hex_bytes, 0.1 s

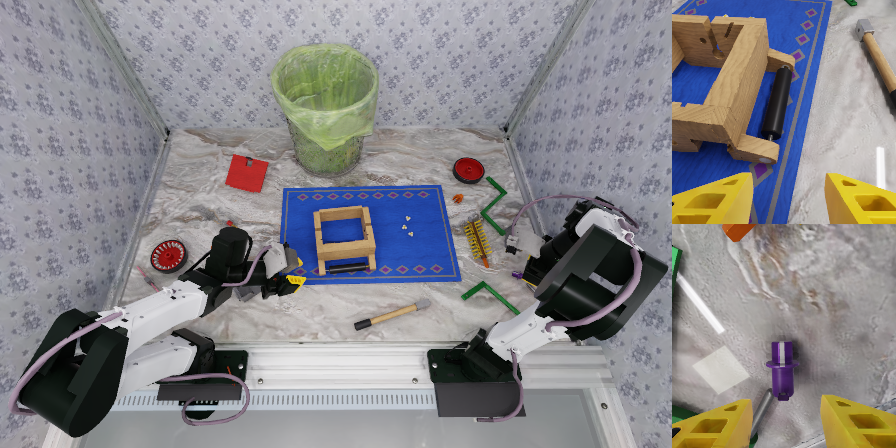R 474 795 330, -6 100 5, 54 -1 84, 35. L -92 756 309, 85 47 23, 26 0 -97, 35. Camera 853, -1 87 50, 100 1 0

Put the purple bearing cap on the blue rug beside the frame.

8008017FB8008008009D58008008008008008009E8
